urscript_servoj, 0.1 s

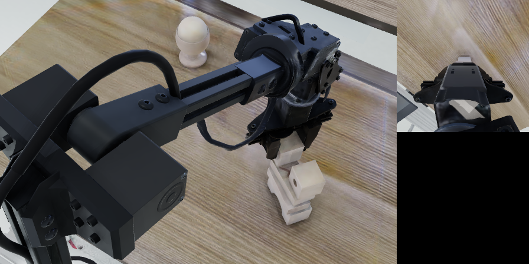R joints -12 7 18 2 65 -64, 300 -60 99, -1 0 -100, 77 -63 -1, 29. Camera -12 -130 602, 46 27 -85, 51 -86 0
servoj([-0.2113, 0.1225, 0.3197, 0.0398, 1.1324, -1.1241])
rq_move(107)

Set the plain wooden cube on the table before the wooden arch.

servoj([-0.2008, 0.1091, 0.3203, 0.0363, 1.1275, -1.1200])
rq_move(167)
